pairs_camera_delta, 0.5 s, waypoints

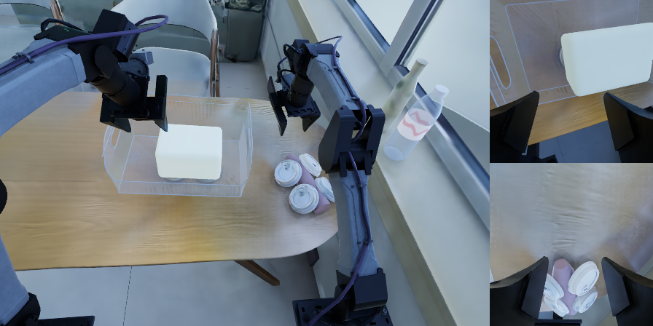R 142 -104 892, -12 46 88, 96 -19 23, 71. L -226 -87 684, 14 21 97, 99 0 -14, 87. Camera 679, 12 -63 -76

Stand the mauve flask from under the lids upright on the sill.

R: position x=-22 y=+48 z=+7 rotation rx=-8.9 ry=-3.9 rz=-5.1 grip=+1 | L: position x=+1 y=+1 z=+1 rotation rx=-0.1 ry=-0.2 rz=-0.4 grip=+1
